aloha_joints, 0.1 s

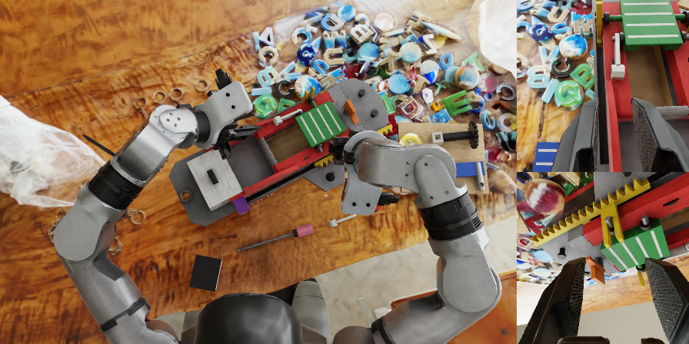R joints -129 -68 97 20 2 -61 68, 324 -137 159, 40 8 -91, -1 100 8, 42. L joints -108 55 -72 17 -78 50 -36, 367 15 135, 33 -69 -64, -90 -44 2, 22. Camera 117 -2 846, 23 1 -97, 4 -100 0
[-1.877, 0.964, -1.262, 0.297, -1.367, 0.870, -0.626, 0.26, -2.245, -1.186, 1.698, 0.351, 0.042, -1.061, 1.182, 0.51]

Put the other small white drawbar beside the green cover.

[-1.893, 1.037, -1.245, 0.254, -1.384, 0.878, -0.683, 0.27, -2.272, -1.184, 1.720, 0.321, 0.137, -0.994, 1.234, 0.51]
